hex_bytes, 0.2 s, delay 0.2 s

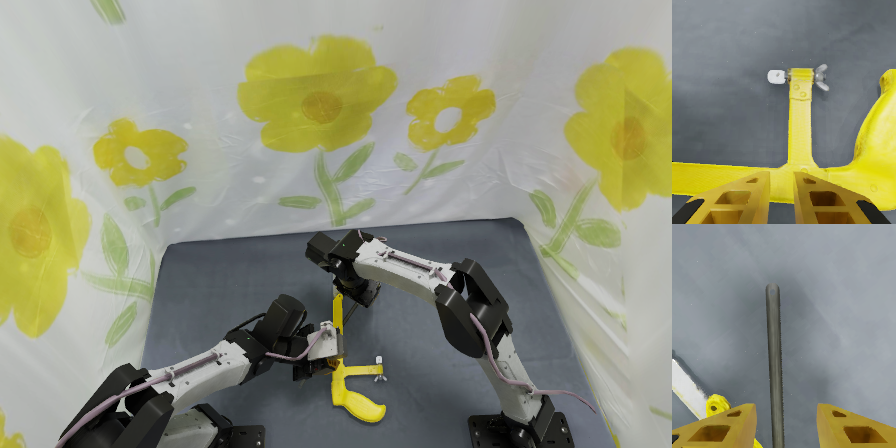R 39 889 417, 16 97 18, 82 -3 -57, 29. L -24 881 259, 75 66 4, 7 -2 -100, 11. Camera 950, -2 82 57, 100 2 0

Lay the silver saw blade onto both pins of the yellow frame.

8057FF802800800800B308018047FF800800800E39
